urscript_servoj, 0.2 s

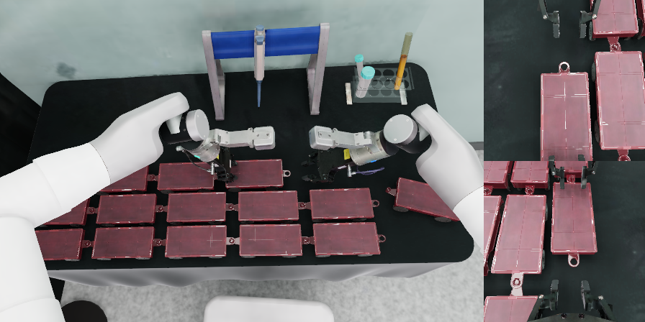R joints 58 41 -72 -67 28 6 63, 468 -93 75, -3 70 -71, 100 5 1, 30. L joints -87 35 109 -80 -41 34 -46, 467 100 72, 5 -30 -95, -100 -6 -3, 31. Camera 142 2 886, 39 8 -92, 5 -100 -7
servoj([1.0087, 0.7079, -1.2556, -1.1653, 0.4859, 0.0965, 1.0927]) # right
rq_move(144) # right
servoj([-1.5233, 0.6044, 1.8949, -1.3974, -0.7078, 0.5879, -0.7976]) # left
rq_move(141) # left

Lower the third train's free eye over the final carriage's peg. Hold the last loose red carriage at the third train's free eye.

servoj([0.9876, 0.7987, -1.2481, -1.2079, 0.4932, 0.0769, 1.0995]) # right
rq_move(140) # right
servoj([-1.5141, 0.5429, 1.8740, -1.3958, -0.7251, 0.6434, -0.7557]) # left
rq_move(139) # left
